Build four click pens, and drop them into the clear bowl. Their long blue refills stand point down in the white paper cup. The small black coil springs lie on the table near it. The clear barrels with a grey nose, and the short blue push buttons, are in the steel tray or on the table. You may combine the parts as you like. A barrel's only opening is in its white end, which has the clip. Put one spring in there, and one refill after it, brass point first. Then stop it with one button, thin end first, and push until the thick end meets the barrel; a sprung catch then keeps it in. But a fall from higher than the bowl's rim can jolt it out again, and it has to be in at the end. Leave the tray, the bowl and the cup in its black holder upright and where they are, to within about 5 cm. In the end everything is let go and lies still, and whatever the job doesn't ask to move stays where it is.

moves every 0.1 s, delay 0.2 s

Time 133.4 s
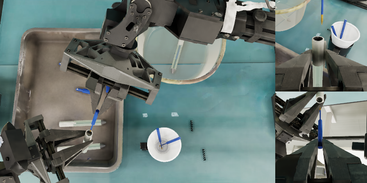C575 R482627278467581452593519467005 L476658271585533541546489412016

R499507502
R499505501
R499503501
hold
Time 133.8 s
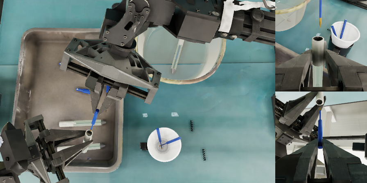C575 R482628279468581451593517466005 L476658271585533541546489412016

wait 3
R500502499
R499504498501500499495
R498505498
R498506497
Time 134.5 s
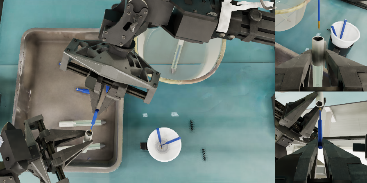C575 R482629279468581451593516466005 L476658271585533541546489412016

R499502497
R500502497
R501500497
R500500497
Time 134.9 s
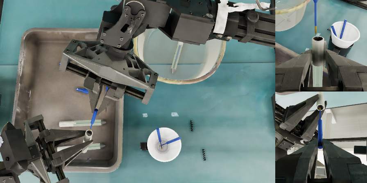C575 R481631279468582452593516466005 L476658271585533541546489412016

R500500497
R500501496
R500502496
R500503495
R500504496
R500504495
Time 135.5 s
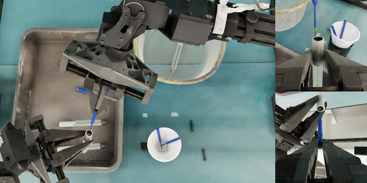C575 R481632279468582452592516465005 L476658271585533541546489412016

R499505495
R499506495
R499507496
R499508496
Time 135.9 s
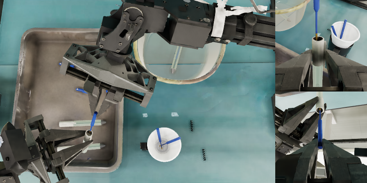C575 R481634279468582452593516466005 L476658271585533541546489412016

R500505496
R499506496
R499506496
R499506496
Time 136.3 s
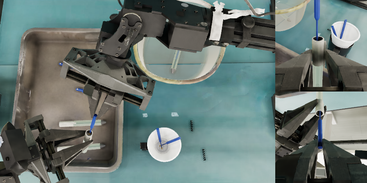C575 R480636278468582452592516465005 L476658271585533541546489412016

R498508496
R498509495
R498508496
R499508496
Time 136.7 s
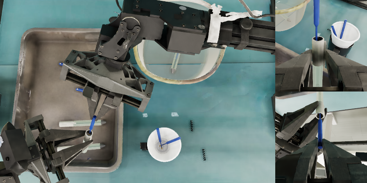C575 R480638277468582452592516465005 L476658271585533541546489412016

R498508496
R499508496
R499508495
R498508496
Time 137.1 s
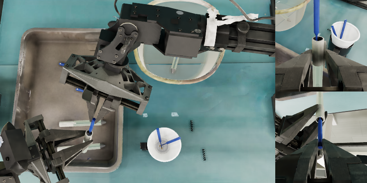C575 R479641277468582452592516466005 L476658271585533541546489412016

R499508496
R499509496
R498510496
R498509497
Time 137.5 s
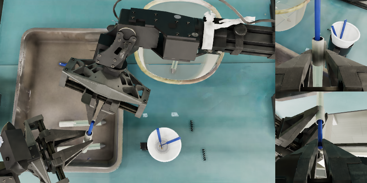C575 R478642276468582452592516466005 L476658271585533541546489412016

R498509497
R498508497
R498507497
R498508497
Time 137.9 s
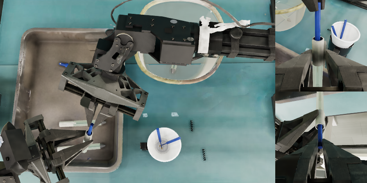C575 R477645275468582452593516466005 L476658271585533541546489412016

R498508497
R498508497
R498508497
R498507497
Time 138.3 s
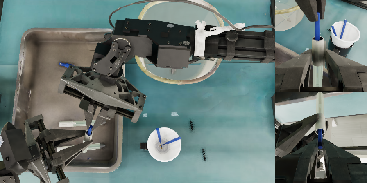C575 R477648274468582452593516466005 L476658271585533541546489412016

R498505498
R499503498
hold
hold
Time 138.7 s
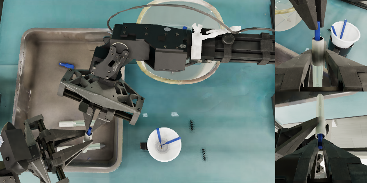C575 R476649274468582452593516466005 L476658271585533541546489412016

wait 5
R500500500501500500517
R500500500501500500517
R500500500501500500513
hold
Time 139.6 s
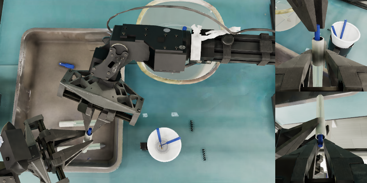C575 R476650274468582453593516466020 L476658271585533541546489412016

hold
hold
hold
R503492503
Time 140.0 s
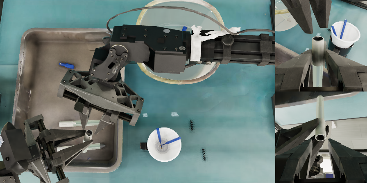C575 R477650274469583453593516467021 L476658271585533541546489412016

R505485506501499500500
R505493518506494501500
R504500530512490502500
R502513536515487502500
R500524539515487501500
R500519529510491500500
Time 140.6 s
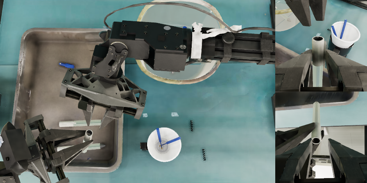C575 R479651279474588459596519481021 L476658271585533541546489412016

R499519527510491500500
R499522529512488500500
R499517524509491500500
R499519527509491499500
